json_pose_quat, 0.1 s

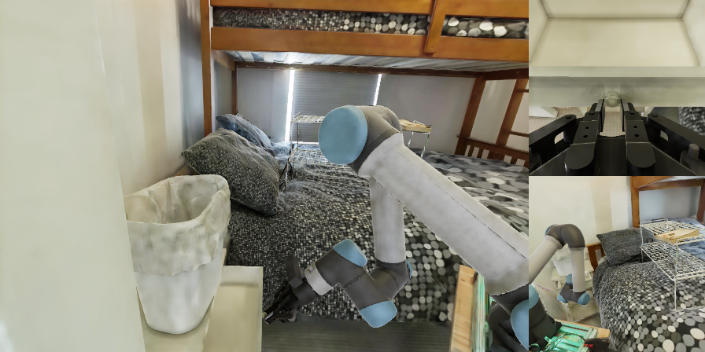R 503 195 -119, 52 46 -72, 66 -75 -1, 18. Camera 182 630 475, 60 -73 -33, -76 -65 3
{"arm": {"position": [0.503, 0.195, -0.119], "rotation": [0.134, -0.869, -0.324, -0.350], "gripper": 0.018}}

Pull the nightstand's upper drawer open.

{"arm": {"position": [0.498, 0.187, -0.117], "rotation": [0.130, -0.869, -0.326, -0.349], "gripper": 0.000}}
